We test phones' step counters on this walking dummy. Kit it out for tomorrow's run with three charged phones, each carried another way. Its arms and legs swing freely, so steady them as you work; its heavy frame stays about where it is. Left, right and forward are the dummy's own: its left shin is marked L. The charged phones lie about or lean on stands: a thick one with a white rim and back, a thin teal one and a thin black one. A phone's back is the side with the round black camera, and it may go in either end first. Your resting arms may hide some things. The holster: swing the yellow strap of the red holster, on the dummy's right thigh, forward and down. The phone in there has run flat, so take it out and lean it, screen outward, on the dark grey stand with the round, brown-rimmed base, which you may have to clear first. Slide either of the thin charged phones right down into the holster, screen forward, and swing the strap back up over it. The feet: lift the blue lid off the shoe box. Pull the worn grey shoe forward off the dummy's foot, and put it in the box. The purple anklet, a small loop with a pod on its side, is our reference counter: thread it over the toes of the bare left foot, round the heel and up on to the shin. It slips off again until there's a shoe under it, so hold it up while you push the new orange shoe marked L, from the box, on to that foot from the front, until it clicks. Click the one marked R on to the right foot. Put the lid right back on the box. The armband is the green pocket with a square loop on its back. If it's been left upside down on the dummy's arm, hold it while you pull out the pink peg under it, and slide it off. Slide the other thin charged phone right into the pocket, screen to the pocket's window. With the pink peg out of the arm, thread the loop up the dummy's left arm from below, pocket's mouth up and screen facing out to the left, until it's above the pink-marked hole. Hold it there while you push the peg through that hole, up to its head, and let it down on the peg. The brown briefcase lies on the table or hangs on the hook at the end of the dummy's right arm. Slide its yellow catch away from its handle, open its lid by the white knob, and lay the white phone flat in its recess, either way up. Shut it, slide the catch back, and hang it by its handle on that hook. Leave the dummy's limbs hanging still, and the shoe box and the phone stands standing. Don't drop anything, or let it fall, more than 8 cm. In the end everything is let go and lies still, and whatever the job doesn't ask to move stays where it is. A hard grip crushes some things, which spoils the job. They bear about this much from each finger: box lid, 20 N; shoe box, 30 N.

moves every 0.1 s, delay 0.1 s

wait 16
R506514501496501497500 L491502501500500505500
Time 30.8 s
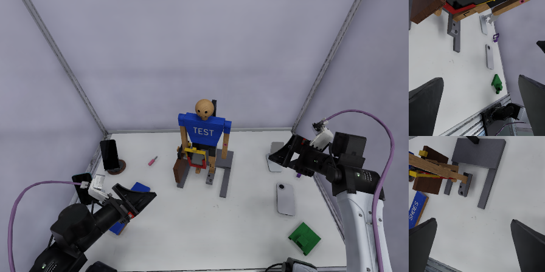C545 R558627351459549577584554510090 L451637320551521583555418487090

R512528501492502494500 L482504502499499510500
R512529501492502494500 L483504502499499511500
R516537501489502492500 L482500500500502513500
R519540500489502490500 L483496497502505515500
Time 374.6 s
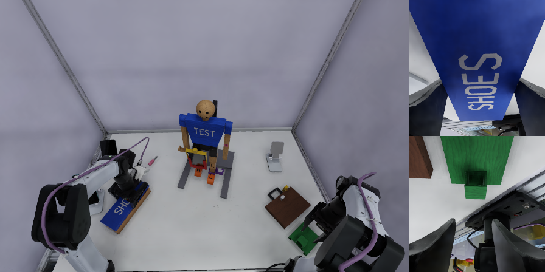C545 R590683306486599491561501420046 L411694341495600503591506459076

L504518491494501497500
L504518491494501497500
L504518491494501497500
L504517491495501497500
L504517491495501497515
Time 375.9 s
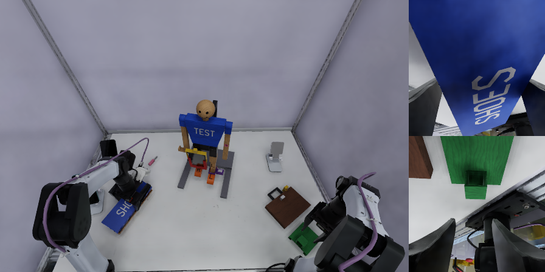C545 R590683306486599491561501420046 L414696340503600500591498458090

L493508497498500504500
L493507498498500505500
L492507498499500505500
L492507498499500505500
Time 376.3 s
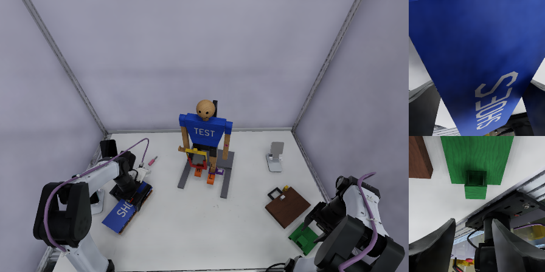C545 R590683306486599491561501420046 L414697339504600500591496458090

L492506498499500506500
L492506498499500506500
L491506498499500506500
L491506498499500506500
L491506498499500506500
L491506498499500506500
L491506498499500506500
L492504499499500506500
L492502499499500505500
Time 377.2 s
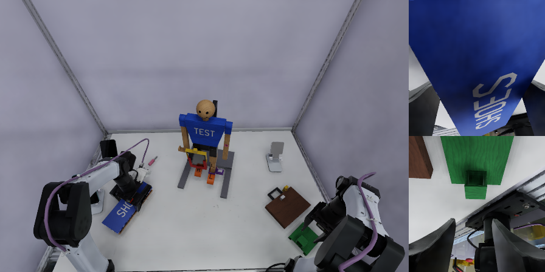C545 R590683306486599491561501420046 L414698339502600499591498458091

L497494499
L500488500
L500487500
L499486500
L499484501
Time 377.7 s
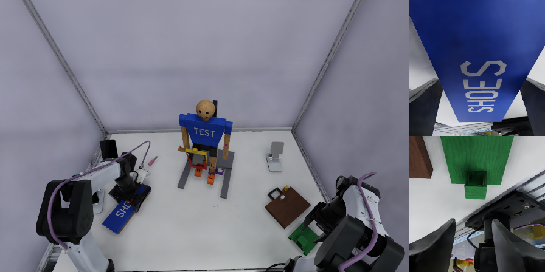C545 R590683306486599491561501420046 L412700339498600499591501458091

L498483501
L498481501
L499481501
L499481500
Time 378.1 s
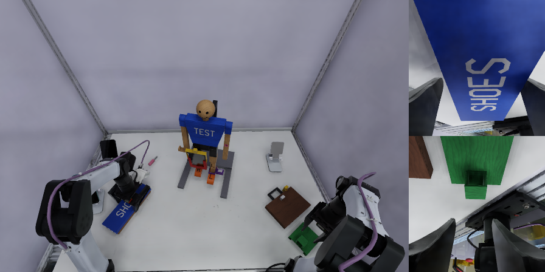C545 R590683306486599491561501420046 L411699340498600499591501458091

L500481499
L500482499
L501482498
L501482499
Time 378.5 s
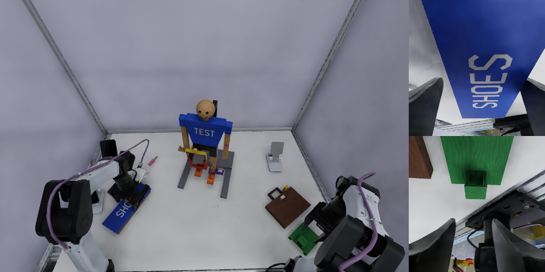C545 R590683306486599491561501420046 L411698340498600499591501458091

L501483499
L501483499
L501484499
L501484499
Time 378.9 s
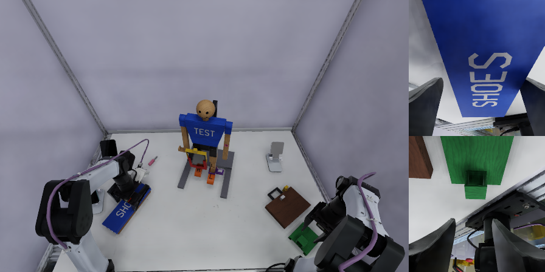C545 R590683306486599491561501420046 L411698340498600498591501458091

L501485500
L501488498
L501491498
L501495499
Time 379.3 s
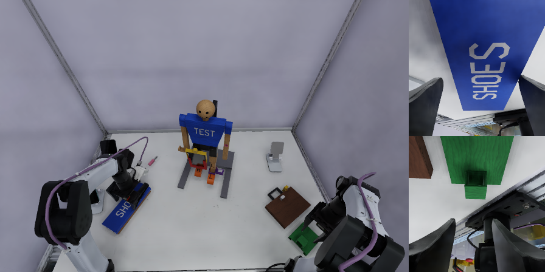C545 R590683306486599491561501420046 L410695340498600498591501458091

hold
L501501501
L501502501
L501502501
L501502501
L501502501
L501502501
L501501501
L501502501
L501502501
L500487503501499500500
L499472505502499500500
L499471505
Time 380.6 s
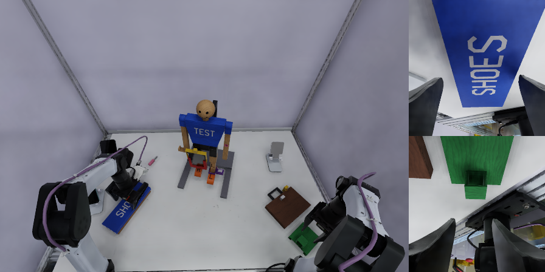C545 R590683306486599491561501420046 L410693340499600499591501458091

L495470513506495499500
L491473518508491498500
L491477519508490498500
L489476526512488498500
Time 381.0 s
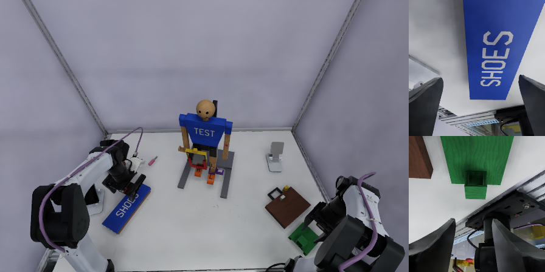C545 R590683306486599491561501420046 L408685346499600507592503462091

L490477529513488497500
L492481526512489497500
L488479533515488497500
L486480537517487497500
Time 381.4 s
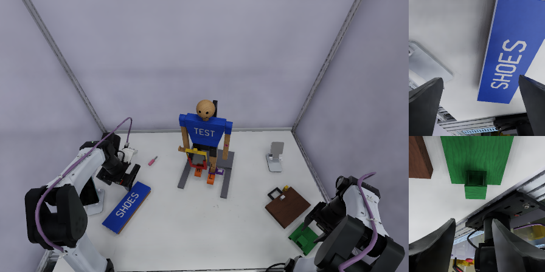C545 R590683306486599491561501420046 L404679353499599517596506471091

L488483533516489497500
L484483537518488497500
L482483540519488497500
L485484536517489497500
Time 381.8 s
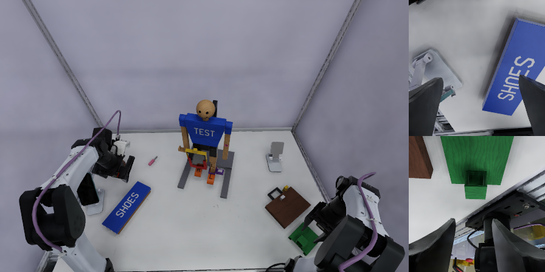C545 R590683306486599491561501420046 L399675361499596530598507482091

L482481540519488497500
L481481543520488497500
L484484537518490497500
L480483541520489497500
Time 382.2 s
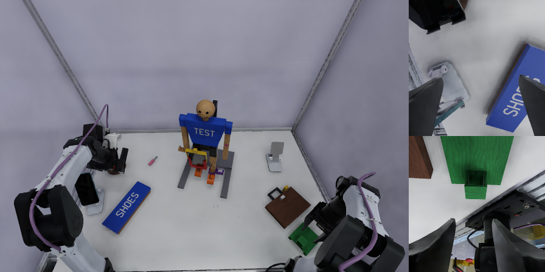C545 R590683306486599491561501420046 L393671369496590543599508493091

L479484544520488497500
L483486539518490497500
L482486540518490497500
L484487537517491497500
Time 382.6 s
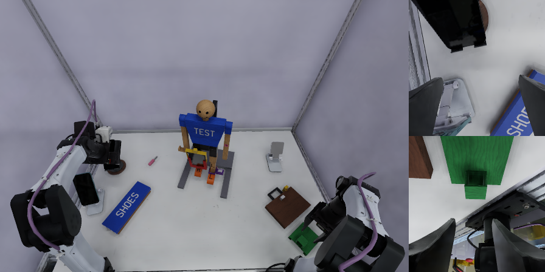C545 R590683306486599491561501420046 L387667377493583556600507503091

L485487537516491497500
L486488534515492497500
L490490528512494498500
L492491525511495498500
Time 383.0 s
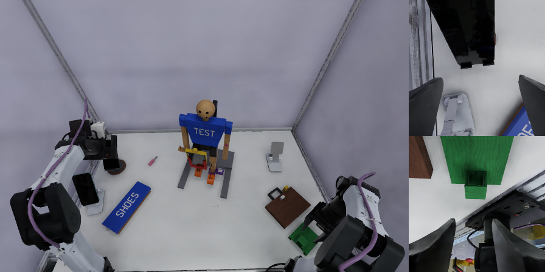C545 R590683306486599491561501420046 L383665383490577564599505510090

L492492523510495498500
L492492523510495498500
L491492522509495498500
L491492522509495499500
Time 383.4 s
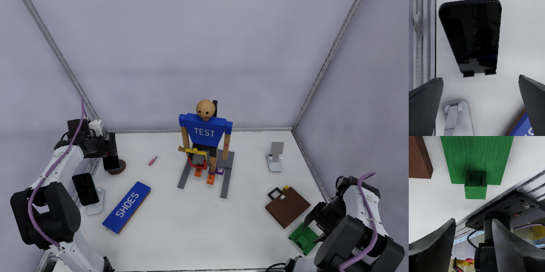C545 R590683306486599491561501420046 L382664386488573567599503514090

L492492522509496499500
L492492521509496499500
L494493518508496499500
L495494516507497499500
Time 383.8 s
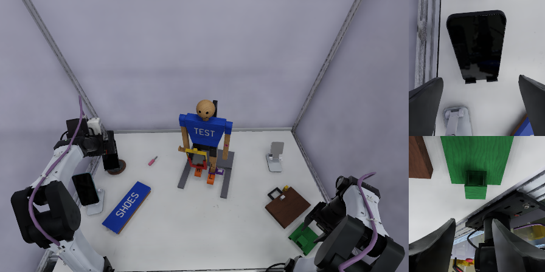C545 R590683306486599491561501420046 L380663389487571570599502516090

L496495514506497499500
L497496513505498499500
L497496512505498499500
L497496512505498499500
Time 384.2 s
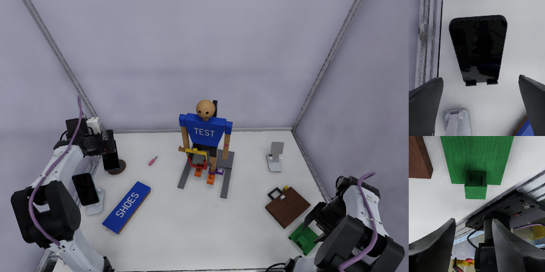C545 R590683306486599491561501420046 L380662390487570571599502517090

L497497511504498500500
L498497508503499500500
L499497505
L499498502
